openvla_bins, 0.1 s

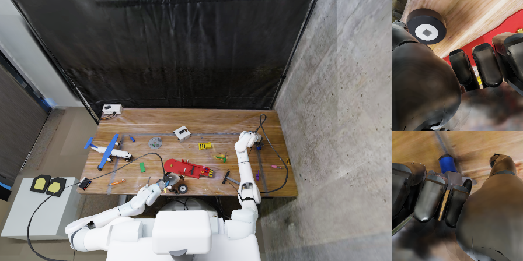R 384 94 1486, -6 61 79, -86 38 -35, 42, tips -30 -136 240, -29 -189 242, -7 -144 142, 13 -146 138, 32 -150 128. L -109 363 1344, 23 59 78, 24 -81 54, 82, tips -44 123 234, -45 220 234, -12 152 144, 5 158 133, 24 162 123. Camera 1373, 2 -55 -83

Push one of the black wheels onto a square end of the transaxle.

129 126 128 127 129 128 116 128 128 128 128 128 128 128 128 128 128 128 128 128 128 128 128 128 128 128 128 128 226 128 128 128 128 128 128 128 128 128 128 128 128 128 128 128
